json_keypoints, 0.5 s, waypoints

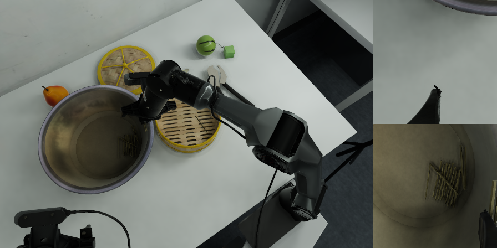R 419 -40 149, 14 30 -94, -25 -91 -33, 7. L 251 243 187, 35 -7 -94, -46 -88 -10, 77. Camera 144 1 783, 29 -20 -94, -54 -84 1
{"right": {"points": [401.8, -76.2, 261.9, 422.5, -27.7, 153.3, 415.7, -52.5, 144.3]}, "left": {"points": [209.2, 251.2, 299.2, 228.5, 200.0, 181.9, 272.9, 286.0, 192.0]}}

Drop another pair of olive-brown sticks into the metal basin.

{"right": {"points": [404.6, 5.0, 205.2, 427.6, 40.8, 92.6, 419.2, 23.5, 87.2]}, "left": {"points": [209.1, 251.2, 299.2, 228.0, 199.7, 181.7, 272.9, 286.6, 192.0]}}
